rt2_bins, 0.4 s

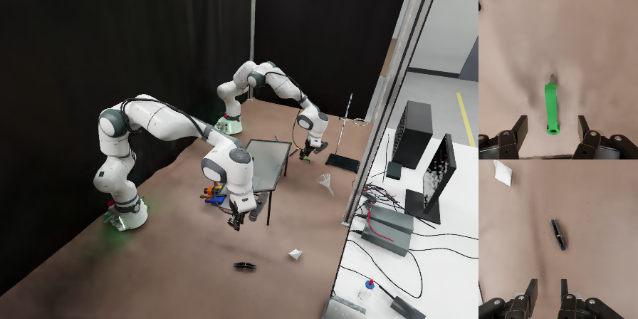R 611 -485 280, -4 4 -100, 3 -100 -4, 30. L 618 423 34, -23 8 -97, -32 -95 0, 62. Camera 954 -1103 1122, -39 70 -60, 88 48 0

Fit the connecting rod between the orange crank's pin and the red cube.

0 128 128 128 128 128 128 170 128 128 127 128 128 128 77
